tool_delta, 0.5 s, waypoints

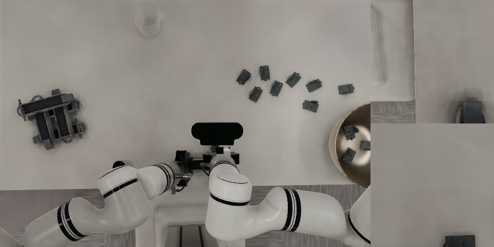R 96 688 -62, 10 99 11, 99 -10 2, 30. L 11 697 -93, 32 95 1, -2 0 100, 30. Camera 720, 0 100 3, 100 0 0

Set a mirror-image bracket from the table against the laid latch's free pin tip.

R532574471501496510501 L504500502500502500470
